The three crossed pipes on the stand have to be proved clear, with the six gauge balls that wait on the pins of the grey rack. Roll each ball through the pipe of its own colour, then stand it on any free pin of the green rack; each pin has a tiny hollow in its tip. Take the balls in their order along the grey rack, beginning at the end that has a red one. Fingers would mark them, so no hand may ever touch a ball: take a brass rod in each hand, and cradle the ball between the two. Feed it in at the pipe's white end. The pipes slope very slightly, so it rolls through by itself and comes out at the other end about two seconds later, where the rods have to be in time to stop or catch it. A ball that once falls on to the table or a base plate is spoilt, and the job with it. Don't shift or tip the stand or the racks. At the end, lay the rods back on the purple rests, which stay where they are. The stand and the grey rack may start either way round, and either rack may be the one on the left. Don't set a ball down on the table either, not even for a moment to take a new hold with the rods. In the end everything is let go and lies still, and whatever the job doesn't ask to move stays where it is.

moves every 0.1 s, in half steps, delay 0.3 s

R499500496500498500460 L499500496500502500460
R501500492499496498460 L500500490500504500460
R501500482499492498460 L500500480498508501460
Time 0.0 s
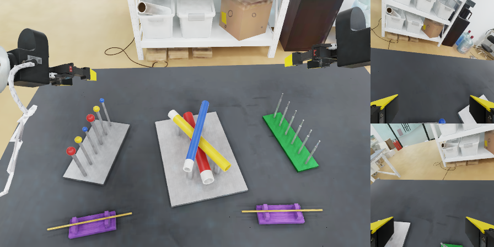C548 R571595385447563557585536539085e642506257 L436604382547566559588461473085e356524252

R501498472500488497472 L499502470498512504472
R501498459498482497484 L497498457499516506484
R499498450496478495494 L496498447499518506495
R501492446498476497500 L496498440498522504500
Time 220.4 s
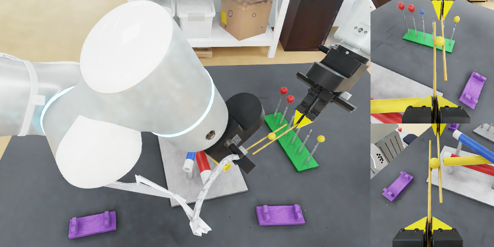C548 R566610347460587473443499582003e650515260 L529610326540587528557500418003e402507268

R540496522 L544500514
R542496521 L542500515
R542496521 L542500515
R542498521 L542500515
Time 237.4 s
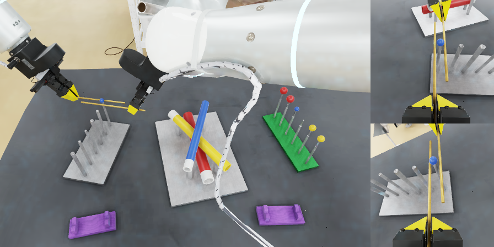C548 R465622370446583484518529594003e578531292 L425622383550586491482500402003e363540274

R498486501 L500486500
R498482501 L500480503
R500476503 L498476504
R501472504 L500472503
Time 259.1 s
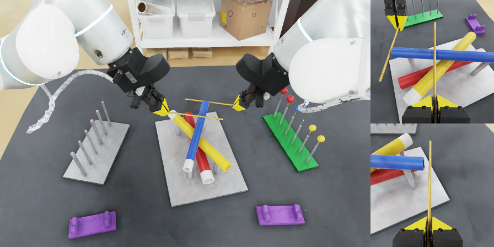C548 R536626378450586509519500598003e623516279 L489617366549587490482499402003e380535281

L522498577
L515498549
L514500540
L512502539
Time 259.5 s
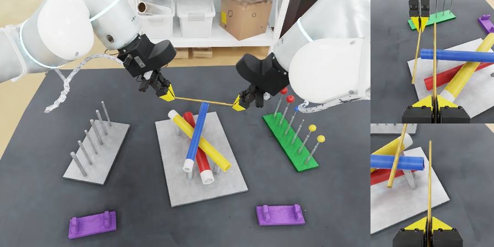C548 R536626378450586509519500598003e623516279 L492617379549587490482499402003e388540288

L512502531
L510512520
L507522512
L506522508
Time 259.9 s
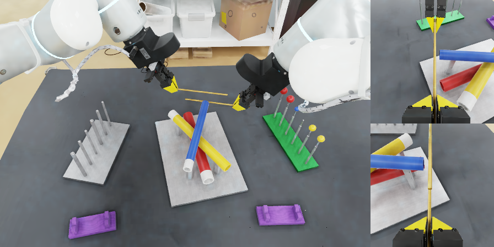C548 R536626378450586509519500598003e623516279 L494618387549587491482500402003e394544292

L502522503
L498518501
L497518500
L500518497
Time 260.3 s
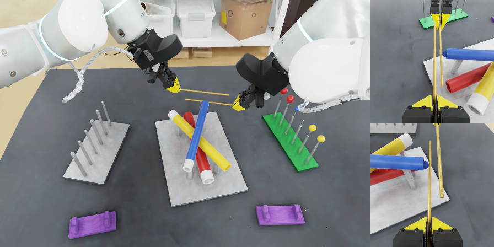C548 R536626378450586509519500598003e623516279 L495621389549586491482500402003e396547294

L502518496
L502516496
L502514496
L501512494
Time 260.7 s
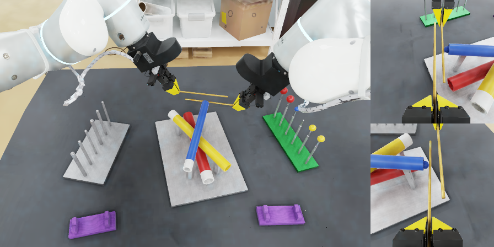C548 R536626378450586509519500598003e623516279 L495623389550586491483500402003e396548294

L501510494
L501508494
L499504498
hold
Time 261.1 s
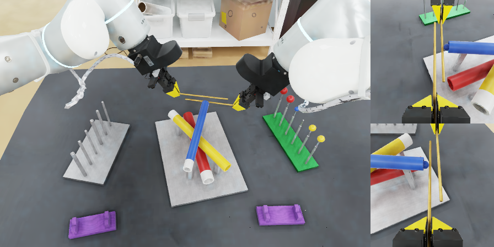C548 R536626378450586509519500598003e623516279 L495625389550586491482500402003e396548294

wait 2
R502502499 L500504500
L500504500499500498497
R502506499 L500506500
R502508499 L500506497
R500512497 L503506495
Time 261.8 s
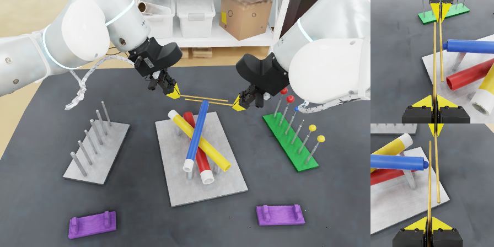C548 R536626377450586509519500598003e623517279 L495626388549586491482500402003e396548294

R499516493 L504508492
R501514494 L502504493
R499510493 L501504494
R501508494 L499504496
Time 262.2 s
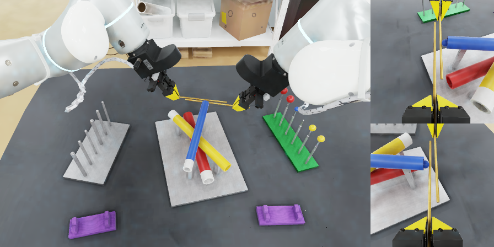C548 R536627377450586510519500598003e623517279 L494627388550586491482500402003e395549294

R499506493 L499506496
R501504494 L500506497
L502504499
L502504499
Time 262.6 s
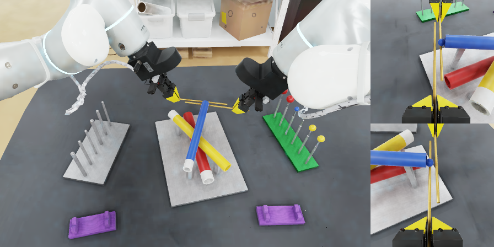C548 R536628376450586509519500598003e623517279 L494628387550586491482500402003e395549294

hold
hold
hold
hold
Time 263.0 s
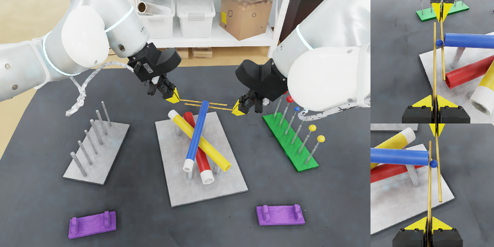C548 R536629376450586509519501598003e623517279 L494629387550586491482500402003e394549294

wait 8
R500500503 L501498502
R501502504 L504496505
R502498509 L503492508
R500494510 L504486512
R499486508 L503476513
R497478505 L501470512
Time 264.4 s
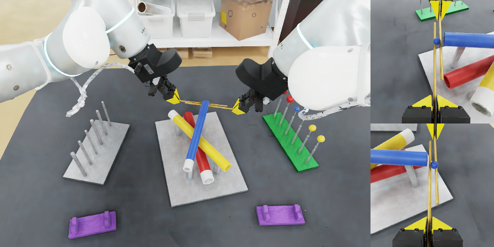C548 R536628376450586509519500598003e623517279 L495629387550586490482499402003e395550294

R498476501 L503468508
R500472500 L505468503
R503476498 L507468502
R505476496 L510468500
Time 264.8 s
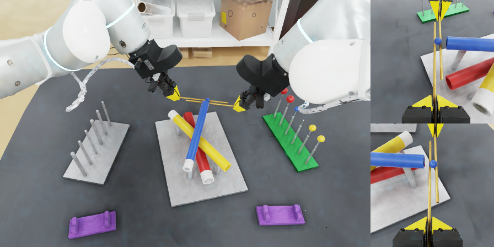C548 R536626377451587509519501598003e623516279 L495627388550586490482499402003e396549294

R506478495 L512468499
R508478494 L512468496
R511478494 L515470496
R512480493 L518472494
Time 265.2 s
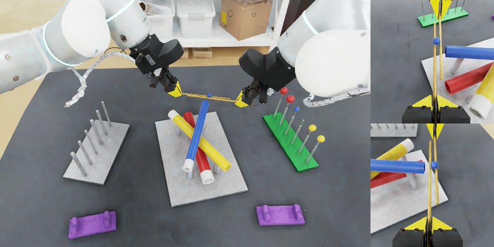C548 R538622377451586509519500598003e625515277 L496623388550586490482499402003e397547294

R515480493 L519472492
R515482490 L519472492
R517482492 L519472492
R518482491 L519474492
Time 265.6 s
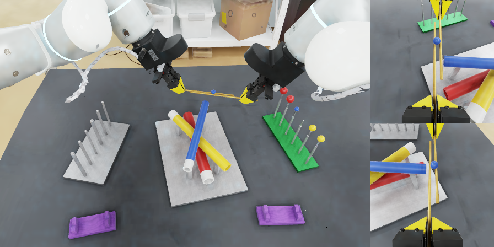C548 R540618376450586509519500598003e627513274 L499619387550586490482499402003e397545294

R518482491 L522474493
R520484490 L524474491
R521486491 L527476489
R523486490 L529480488
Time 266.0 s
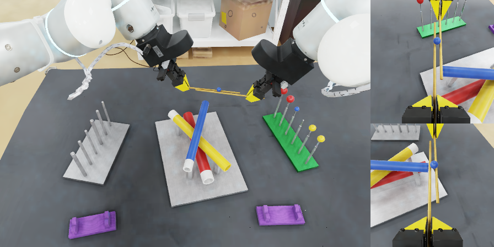C548 R543615375450586509519501598003e630512271 L502616385550586490482499402003e399544293

R525488490 L529482488
R528492491 L530482489
R530494489 L533486487
R531496488 L533488487
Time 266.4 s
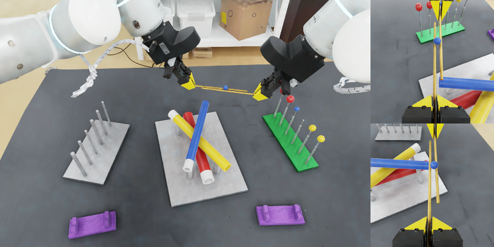C548 R547612373450586509519500598003e634511268 L506613384550586491483499402003e400542293

R533500487 L533490484
R533502487 L534492486
R530504487 L534494486
R529504488 L532496485
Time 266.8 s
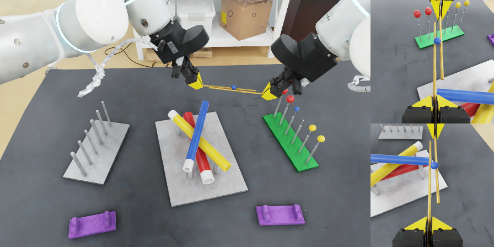C548 R552610371450586509518500598003e637510265 L511611382550586491483499401003e402542293

R525504490 L527496489
R523504490 L523496490
R519502492 L519494492
R517502492 L518494494
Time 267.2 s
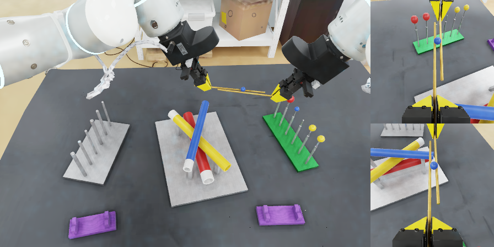C548 R557610369450586509519500598003e641510262 L516611380550586491483499402003e404541293

R513504495 L516494495
R512504496 L513496495
R511504494 L512496496
R512504496 L512496496
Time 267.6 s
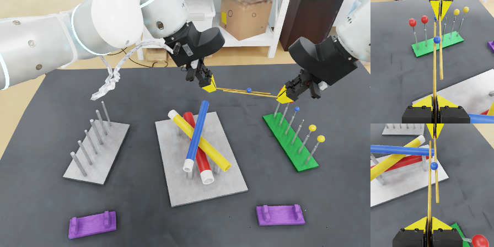C548 R560610368450586509519500598003e643509260 L519611378550586490482499402003e406541294

R511504494 L512494496
R511504494 L510494497
R505502496 L507496499
L503498500
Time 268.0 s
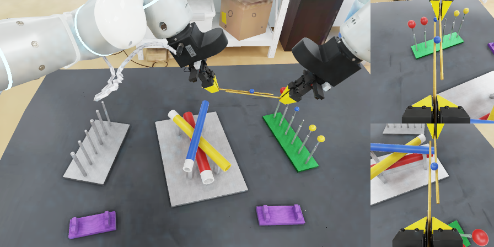C548 R562610367450586509519500598003e644509259 L520611378550586490482499402003e406541294

hold
hold
hold
hold
